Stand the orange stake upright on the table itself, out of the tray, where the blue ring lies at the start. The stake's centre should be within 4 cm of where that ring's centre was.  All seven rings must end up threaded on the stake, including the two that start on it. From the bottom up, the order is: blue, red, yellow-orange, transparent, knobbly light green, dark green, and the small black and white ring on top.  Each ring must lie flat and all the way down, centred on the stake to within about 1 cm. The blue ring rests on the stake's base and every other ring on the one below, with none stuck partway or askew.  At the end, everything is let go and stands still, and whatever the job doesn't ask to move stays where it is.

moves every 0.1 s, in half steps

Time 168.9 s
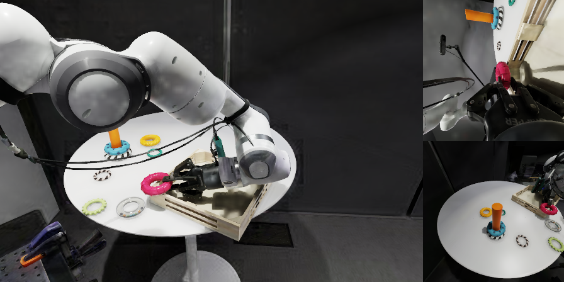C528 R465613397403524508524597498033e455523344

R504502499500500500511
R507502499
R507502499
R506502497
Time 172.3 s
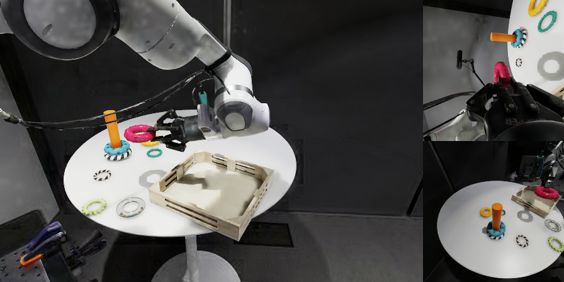C528 R452582419404522517522597496029e445498346

R447468546497520497490
R447470555499520496490
R441466566499522496490
R449472553499518496490
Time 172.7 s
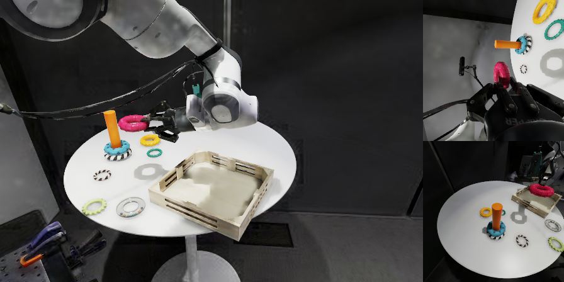C528 R446577427405522523521598495029e441492347

R444476555499516496490
R443478559499518496490
R438480569497520497490
R449486553496518496490
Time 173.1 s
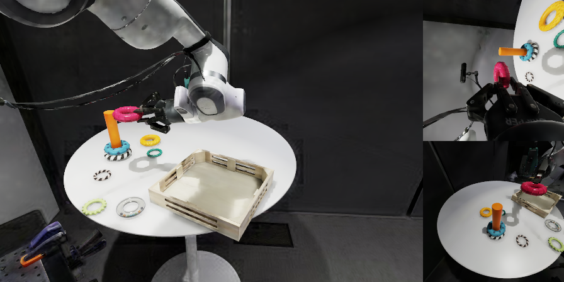C528 R438574437406522528521598494029e437488348

R447490555496516496490
R447492560497518494490
R442494570499520496490
R451496553497518494490
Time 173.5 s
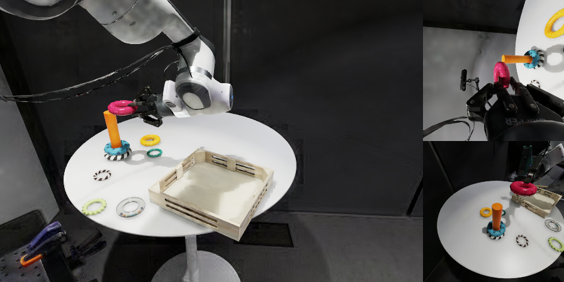C528 R431572447408522532521598493029e434486350

R447500552496516496490
R446502553496518496490
R446504556496518496490
R443506548497516494490
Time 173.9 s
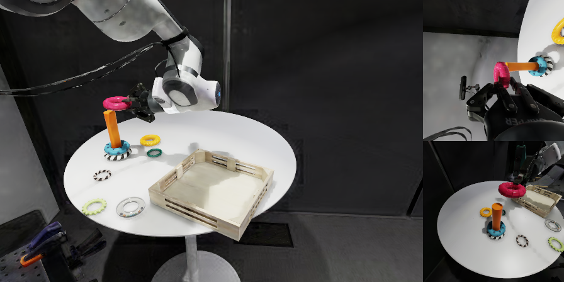C528 R424572456409522536520598492029e430485353

R446508536497512494490
R455506525497510494490
R468506516497510494490
R474506510496510496490
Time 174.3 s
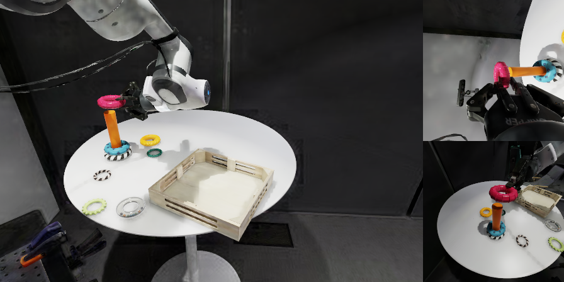C528 R417572460410522537520598492029e428485354

R479506506496510496490
R479506503496510496490
R479506503497510494490
R477506505497508494490
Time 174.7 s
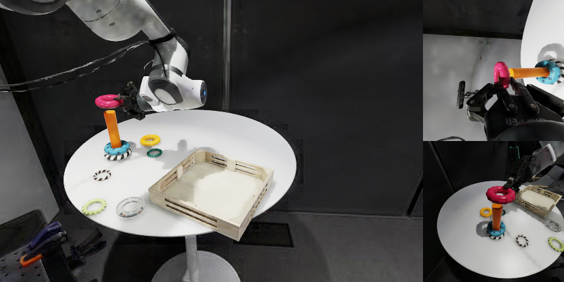C528 R414573462410521538519598491029e427484355

R477506505497508494490
R480506502497508494490
R486508499497508494490
R492508497497508494490
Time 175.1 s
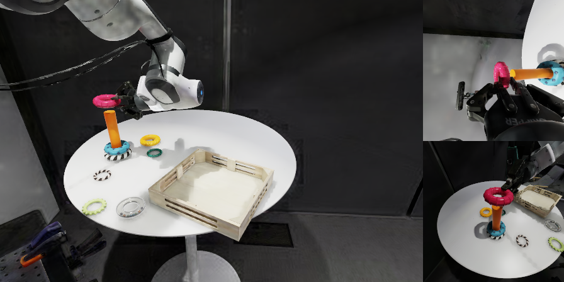C528 R412573463410521537519598492029e427484355

R496506496497510494490
R497506497497510494490
R497506497497508494490
R496506493497506494490
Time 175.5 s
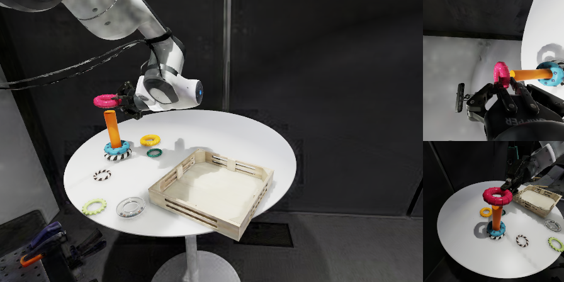C528 R412573463411522540520597490029e426483355

R495504491499504496490
R496504493
R499504493
R500504497
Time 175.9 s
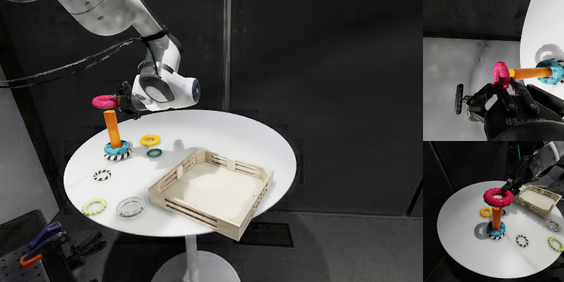C528 R411573462412524541521597489029e424481354

R503504500
R503504503
R501502504
R500502503
